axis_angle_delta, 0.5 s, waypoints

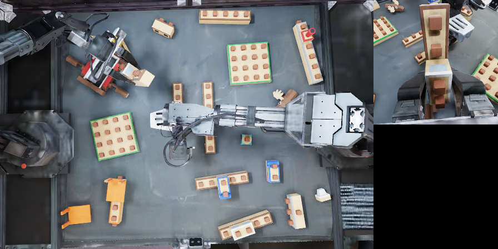R 65 45 14, 0 0 -100, 0 -100 0, 31. L 177 156 119, -49 -72 -48, -83 55 3, 31. Camera -8 15 856, 7 1 -100, -3 -100 -1

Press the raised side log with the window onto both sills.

right position: 0.0 0.1 0.0; rotation: 0.93 -0.04 0.37 0.8; gripper: 4.4
left position: 0.0 -0.3 0.6; rotation: 0.77 0.55 0.33 4.7; gripper: 0.0
